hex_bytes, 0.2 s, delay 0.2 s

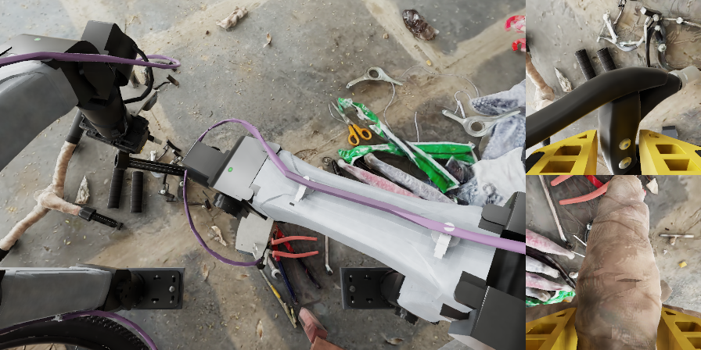R 15 524 82, 16 99 5, -96 14 23, 45. L -271 496 205, -24 97 3, 92 24 -33, 23. Camera 799, 0 97 26, 100 0 0

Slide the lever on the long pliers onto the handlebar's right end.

8067FF801800800800FF87F77F780567D863863FFF
